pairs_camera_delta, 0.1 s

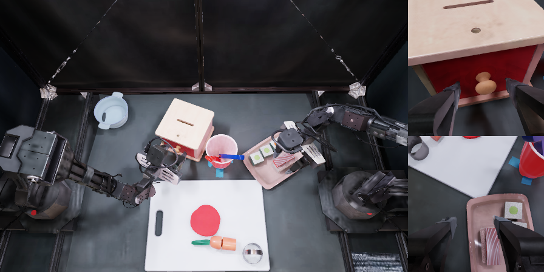R 233 81 870, -42 66 62, -47 -75 48, 47. L -93 50 964, 50 -56 66, 85 48 -23, 50. Camera 937, -2 -45 -89

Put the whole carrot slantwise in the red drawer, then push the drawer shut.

R: position x=-25 y=+4 z=-17 rotation rx=+3.0 ry=+2.8 rz=-0.9 grip=-1 | L: position x=+0 y=+0 z=+0 grip=+1
